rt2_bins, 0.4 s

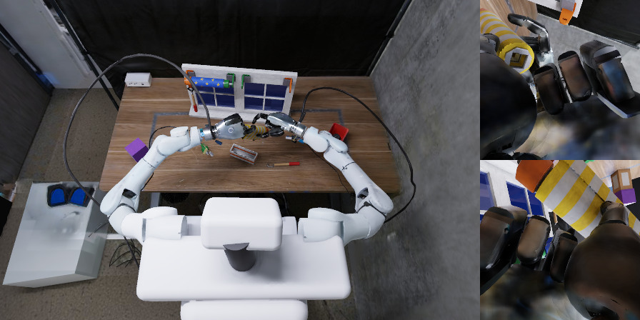R 532 -54 232, -6 80 -60, -90 -30 -31, 50, tips -27 -131 246, -26 -194 247, -5 -142 145, 20 -138 143, 37 -147 131. L 502 -6 283, 65 -41 -64, 11 -78 61, 40, tips -45 142 232, -45 193 230, -20 155 132, 0 156 130, 15 166 116. Camera -180 -10 1308, 46 2 -89, 2 -100 -2

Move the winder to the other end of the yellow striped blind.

0 130 100 152 126 130 127 109 128 128 128 128 128 128 128 128 128 128 128 128 128 128 128 127 128 127 128 128 127 214 128 128 128 128 128 128 128 128 128 128 128 128 128 128 128
